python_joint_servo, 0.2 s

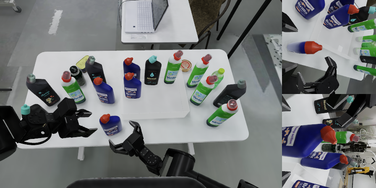R joints -7 -34 62 -111 -26 10 -18, 361 68 130, 69 66 -28, 69 -72 0, 106. L joints -37 81 -57 -132 57 35 -16, 367 167 208, 28 -63 -72, -91 -41 0, 63. Camera 146 -7 851, 47 -3 -88, -2 -100 2
right.servo_j([-0.123, -0.587, 1.079, -1.945, -0.461, 0.169, -0.320])
right.gripper.move(0.106)
left.servo_j([-0.640, 1.406, -1.001, -2.306, 0.989, 0.610, -0.282])
left.gripper.move(0.063)

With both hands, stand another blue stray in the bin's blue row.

right.servo_j([-0.176, -0.486, 1.080, -1.833, -0.454, 0.172, -0.296])
left.servo_j([-0.632, 1.296, -1.030, -2.248, 0.942, 0.641, -0.254])
left.gripper.move(0.062)
